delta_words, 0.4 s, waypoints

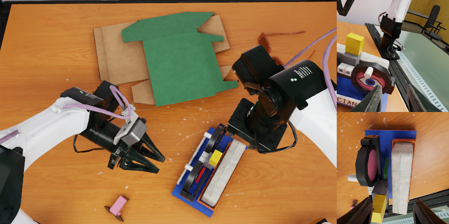R 147 673 226, -17 99 -2, 83 13 -54, 44. L -38 689 176, 87 15 -47, -40 -33 -85, 27. Camera 850, -2 92 40, 100 2 0

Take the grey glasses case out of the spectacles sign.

R right 6 down 44 away 10 tipnear 11 ccw 2 tipright 2 open 6 L tipaway 0 open 1
